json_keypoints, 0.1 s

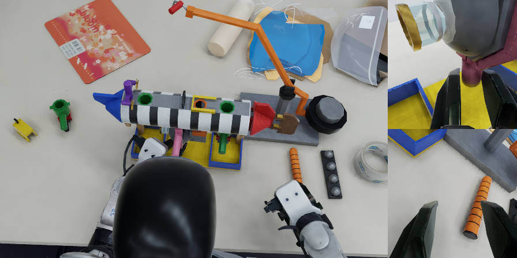R 234 -216 61, 84 22 -49, 42 -84 35, 40. L 343 14 61, 78 -61 -11, -62 -79 -2, 18. Camera -101 -28 893, 50 1 -87, 3 -100 0
{"right": {"points": [133.3, -241.7, 120.3, 221.8, -190.6, 50.8, 246.9, -240.5, 71.6]}, "left": {"points": [249.1, 87.6, 74.6, 331.2, -0.9, 60.8, 354.8, 29.1, 61.5]}}

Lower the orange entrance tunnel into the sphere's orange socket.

{"right": {"points": [144.0, -244.8, 125.4, 227.6, -202.2, 44.7, 248.4, -256.9, 60.2]}, "left": {"points": [249.2, 87.8, 74.5, 332.0, 0.2, 60.8, 353.9, 27.9, 61.5]}}
